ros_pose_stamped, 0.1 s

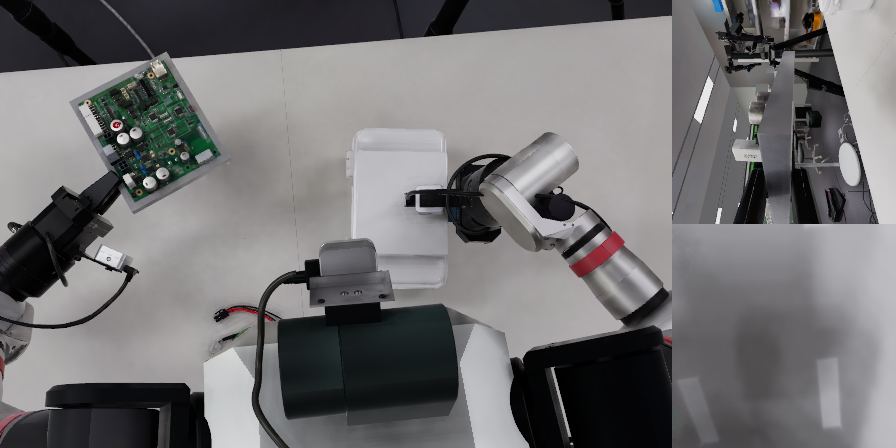R 259 -217 79, 2 15 -99, 99 -12 0, 48. L 329 311 211, 64 -77 -1, 0 1 -100, 16. Camera 85 14 1212, 15 -1 -99, -10 -100 0
right_pose: {position: {x: 0.2585, y: -0.2166, z: 0.0785}, orientation: {x: -0.745, y: -0.663, z: -0.055, w: 0.048}}
right_gripper: {position: 0.0476}
left_pose: {position: {x: 0.3295, y: 0.3114, z: 0.2111}, orientation: {x: -0.241, y: 0.668, z: -0.662, w: 0.240}}
left_gripper: {position: 0.0163}

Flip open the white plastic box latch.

right_pose: {position: {x: 0.2578, y: -0.2194, z: 0.0819}, orientation: {x: -0.743, y: -0.668, z: -0.019, w: 0.015}}
right_gripper: {position: 0.0039}
left_pose: {position: {x: 0.3296, y: 0.3115, z: 0.2110}, orientation: {x: -0.242, y: 0.668, z: -0.661, w: 0.240}}
left_gripper: {position: 0.0000}
